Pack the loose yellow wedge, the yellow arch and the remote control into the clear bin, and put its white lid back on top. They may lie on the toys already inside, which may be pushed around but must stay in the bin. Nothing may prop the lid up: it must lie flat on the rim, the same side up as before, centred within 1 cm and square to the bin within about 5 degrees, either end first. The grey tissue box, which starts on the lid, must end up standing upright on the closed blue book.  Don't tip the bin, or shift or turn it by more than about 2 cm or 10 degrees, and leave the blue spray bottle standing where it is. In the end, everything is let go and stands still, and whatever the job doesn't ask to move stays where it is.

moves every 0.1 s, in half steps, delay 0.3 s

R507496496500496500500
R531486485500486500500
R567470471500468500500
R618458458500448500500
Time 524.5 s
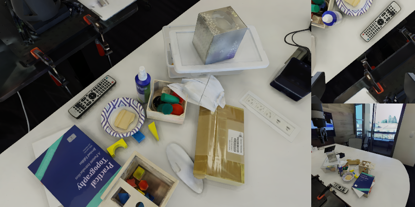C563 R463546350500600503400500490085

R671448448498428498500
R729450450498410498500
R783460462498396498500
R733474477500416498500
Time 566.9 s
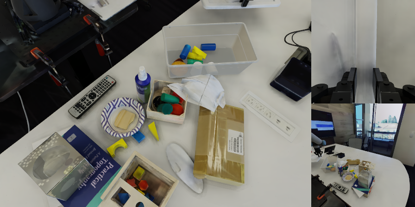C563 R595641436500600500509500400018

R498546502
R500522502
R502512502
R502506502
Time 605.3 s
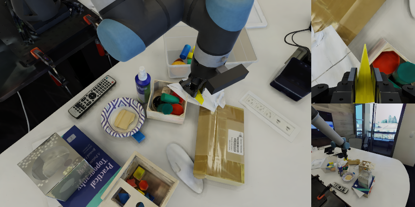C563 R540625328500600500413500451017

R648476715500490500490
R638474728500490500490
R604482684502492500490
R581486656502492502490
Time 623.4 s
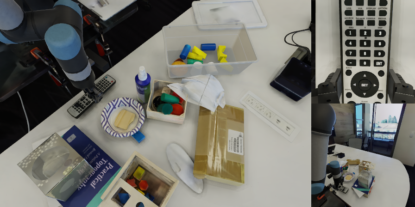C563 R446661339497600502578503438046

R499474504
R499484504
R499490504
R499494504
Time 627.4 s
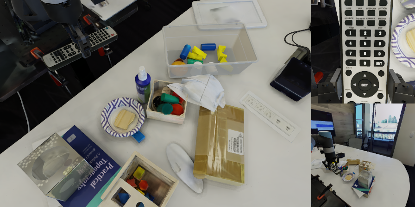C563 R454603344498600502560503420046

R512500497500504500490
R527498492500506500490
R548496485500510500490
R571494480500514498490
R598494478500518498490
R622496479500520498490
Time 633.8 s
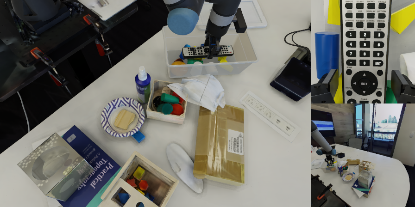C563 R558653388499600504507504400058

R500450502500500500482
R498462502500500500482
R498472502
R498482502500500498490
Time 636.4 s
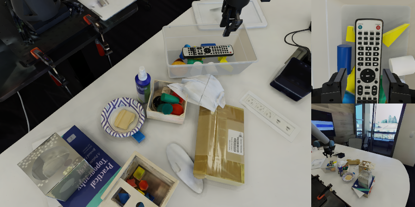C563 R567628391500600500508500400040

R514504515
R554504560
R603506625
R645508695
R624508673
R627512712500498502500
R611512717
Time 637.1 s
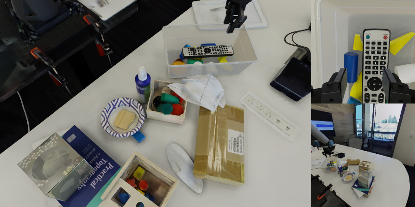C563 R575628399501600500508500400040

R591512697
R561512646
R535510595
R515510550
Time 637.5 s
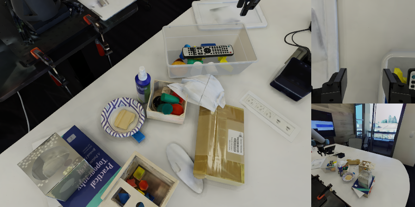C563 R590628424501600500508500400040

R506508525
R500508510
R499508504
R498508502
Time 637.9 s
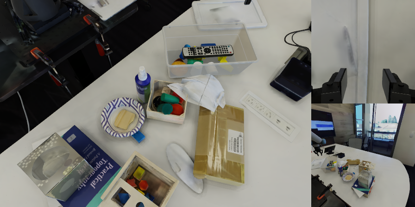C563 R595628436500600500509500400040

R498506500
hold
hold
hold
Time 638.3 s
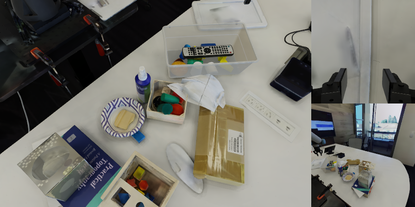C563 R595629436500600500509500400040

hold
R503554497
R503656497
R501708496
R499684496
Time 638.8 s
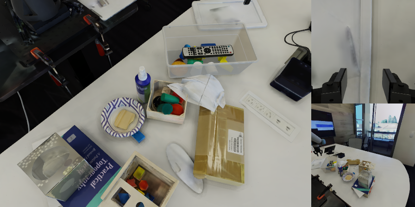C563 R595630436500600500509500400040

R499632496
R499574496
R501536496
R503516495
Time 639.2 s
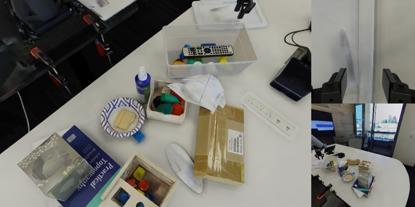C563 R595652436499600500509500400040

R503506495
R503500497
R503498497
R502496498
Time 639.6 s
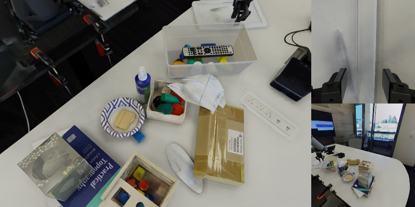C563 R594656436500600500509500400040

hold
hold
hold
hold
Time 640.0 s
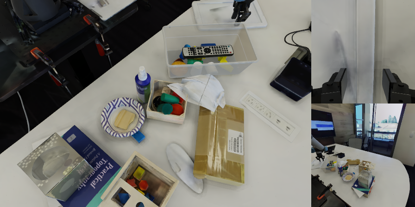C563 R595656436500600500509500400040

R500506502
R500512502
R500518502
R500522502
R500524500
R500522500
R500522500
R500522500
R500520500
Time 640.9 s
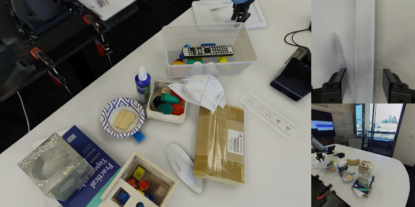C563 R595658436500600500509500400040

R500518502
R500518502
R500514500
R498512500
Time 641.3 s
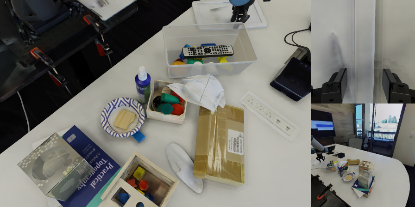C563 R595660436500600500509500400040

R498510500
R498508500
R498508500
R498508500498500500460
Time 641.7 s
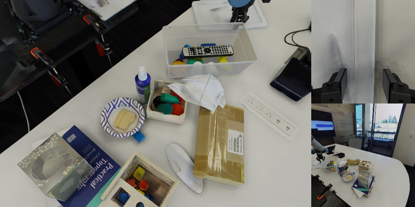C563 R595661436500600500509500400040

R498508500498500500460
R498506500500500500460
hold
R501500504500500500469
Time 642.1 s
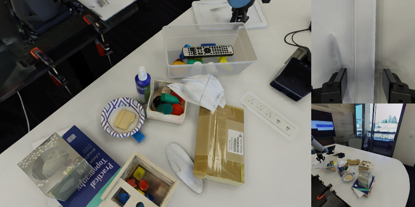C563 R595662436500600500509500400040

R500500502500500500481
R498500502500500500481
R498500502500498500481
hold
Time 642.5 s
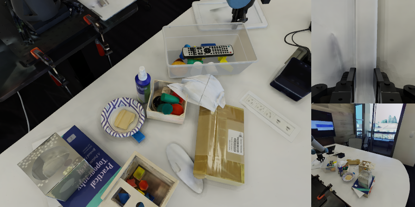C563 R595663435500600500509500400019

hold
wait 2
R500488500
R500476500
R500476500
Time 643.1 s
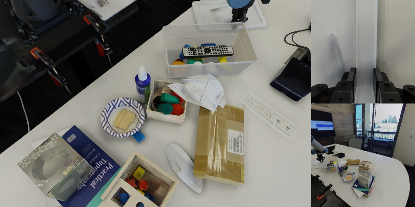C563 R595662436500600500509500400018

R500476500
R502482500
R502486500
R502488500
R504488499
R504490499
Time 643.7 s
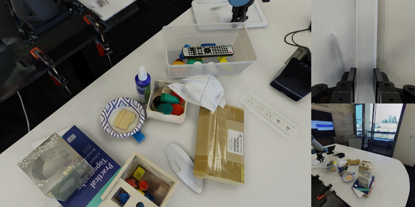C563 R594661436500600500510500400018

R502492500
R502496500
hold
hold
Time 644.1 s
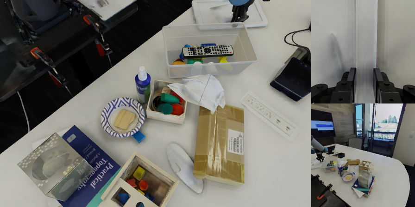C563 R595660436500600500510500400018

hold
R506434489
R508310470500504500490
R504246460
R500276463
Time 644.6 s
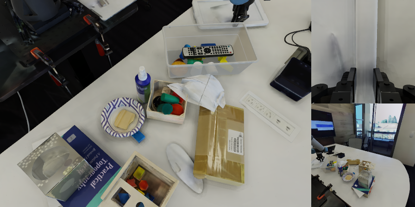C563 R595659436500600500510500400018

R496340472
R494408481
R495456489
R498484492
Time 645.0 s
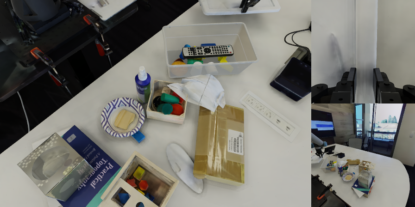C563 R596633432500600500508500400018

R499504496
R502514500
R502518502
R503518503
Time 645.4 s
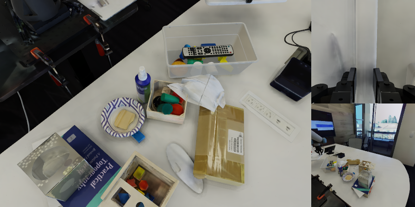C563 R595625431500600500508500400018

R501518504
R501514504
R500508502
hold
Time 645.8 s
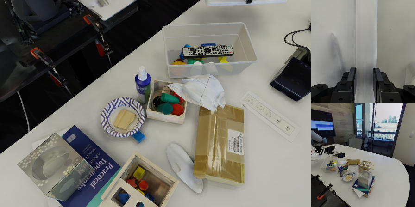C563 R595626430500600500508500400018

hold
R500496502
R500496502
R493496479
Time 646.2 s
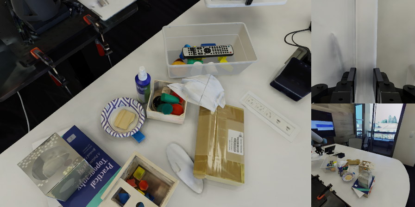C563 R595628430500600500508500400018

R478498417
R447500332
R405502244
R414500275
R375500239
R400498307
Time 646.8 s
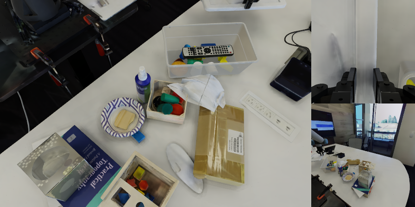C563 R592628419500600500508500400018

R364498282
R336500276
R362498321
R355498335
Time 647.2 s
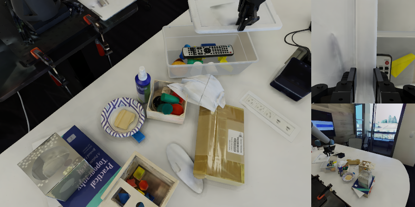C563 R579629391500600500508500400018

R380498375
R413496413
R445496445
R469496470
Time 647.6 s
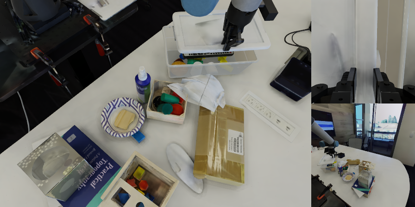C563 R561630369500600500508500400018

R484494483
R492494490
R496494493
R497496495
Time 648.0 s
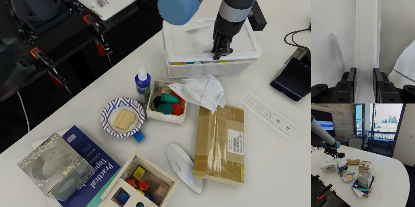C563 R555630363500600500508500400018

R499496496
hold
hold
hold
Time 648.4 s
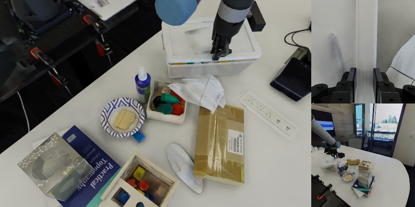C563 R554629362500600500508500400018

R500510502
R500520502
R500528502
R500534502
R498532502
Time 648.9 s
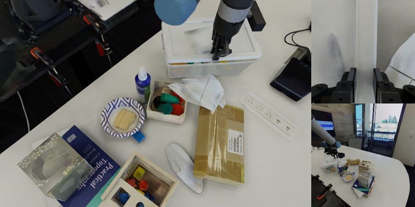C563 R554629362500600500508500400018

R498528502
R499524504
R499518504500500502522
R499514504500500502522
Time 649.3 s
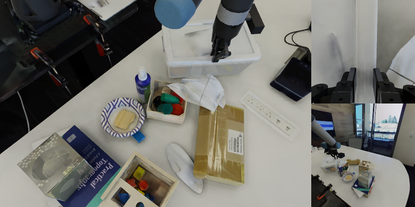C563 R555632362501600500508500400018

R497512505500500502522
R498510502500500502522
R498508502500500502520
R498508502500500502506
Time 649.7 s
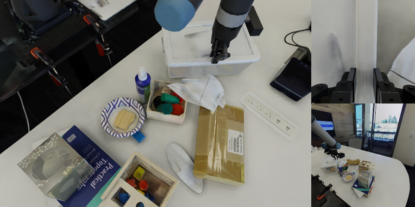C563 R555633362501600500508500400020

R498506502
hold
hold
hold
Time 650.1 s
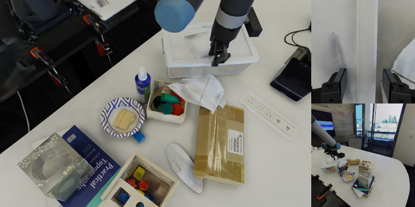C563 R554634362500600500508500400040

hold
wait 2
R502486500500500498540
R502474500500500498540
R502462500500500498540
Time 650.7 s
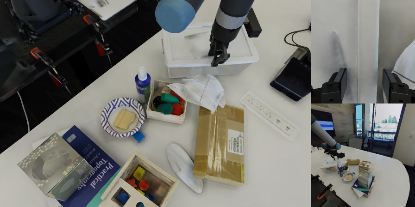C563 R554634362499600500508500400040

R500454500500500500540
R500452500500500500537
R500462500500500500523
R502472500500500500510
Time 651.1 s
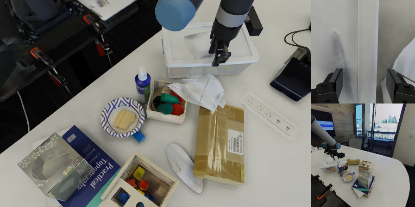C563 R554632362500600500508500400062

R502482500500500498505
R502488500
R502492500
R502494500
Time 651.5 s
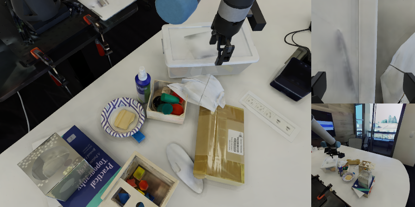C563 R554628362499600500508500400085

R500494500
hold
hold
hold
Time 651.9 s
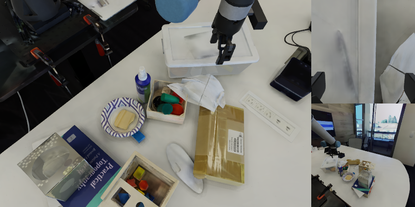C563 R554627362500600500508500400085

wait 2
R511486506
R536442523
R566382547
R587326571
R591298587
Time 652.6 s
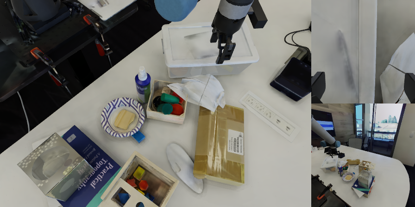C563 R555626363500600500508500400085

R575314582
R552362560
R531412540
R517452521
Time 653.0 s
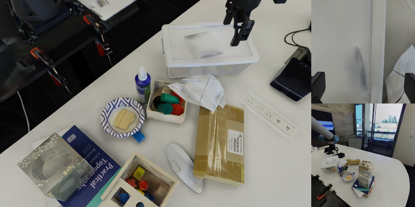C563 R565606371500600500508500400085

R508476510
R505486505
R505492503
R504494501
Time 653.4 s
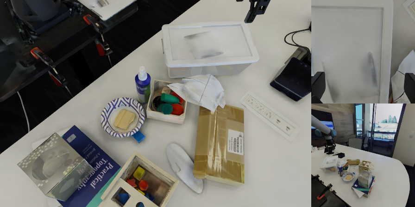C563 R568597375500600500508500400085

R502496502
hold
hold
hold
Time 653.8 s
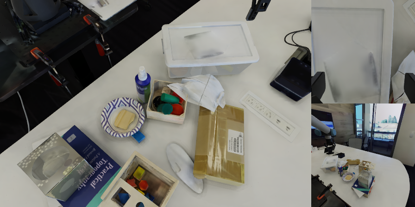C563 R568595376500600500508500400085

hold
hold
hold
hold
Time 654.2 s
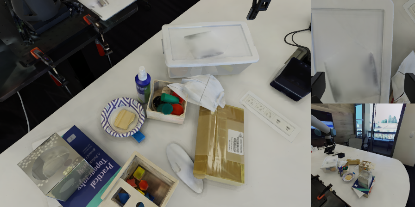C563 R569595376500600500508500400085

hold
hold
hold
hold
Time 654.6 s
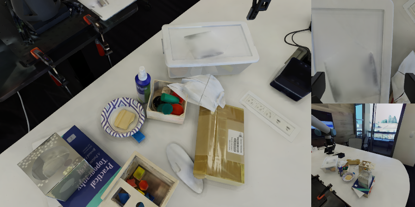C563 R569595376500600500508500400085

hold
hold
hold
hold
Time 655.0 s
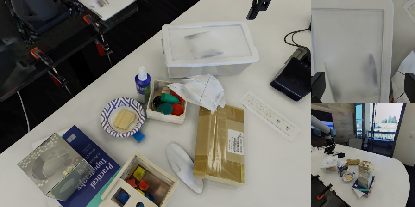C563 R568595376500600500508500400085

done
